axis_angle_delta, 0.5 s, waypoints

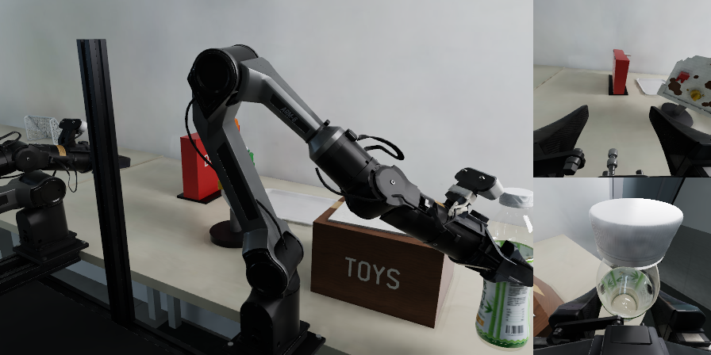R 141 -593 183, 50 -72 -48, -78 -61 9, 68. L 178 289 185, 96 -6 -26, -4 -100 7, 100. Camera -507 -614 491, 79 52 -31, 55 -84 0

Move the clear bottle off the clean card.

right position: -0.3 -0.8 -4.1; rotation: 0.80 -0.52 0.31 5.6; gripper: 2.6
